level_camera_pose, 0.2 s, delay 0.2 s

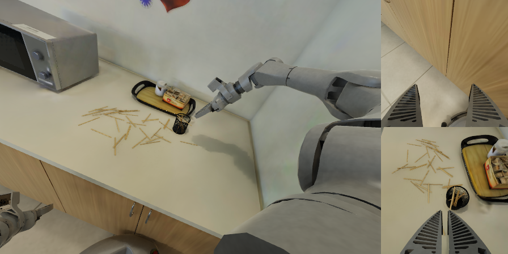R 189 444 651, -42 89 17, 35 -1 93, 13. L -392 817 237, -23 85 48, 89 -1 45, 119. Base. Head -33 45. Camera 640, 21 62 76, 95 -32 0
R547611413458589517535499593013 L402704309477585548589499545119 B500500500 E500500

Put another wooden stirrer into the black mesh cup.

R550614415447582521536499593015
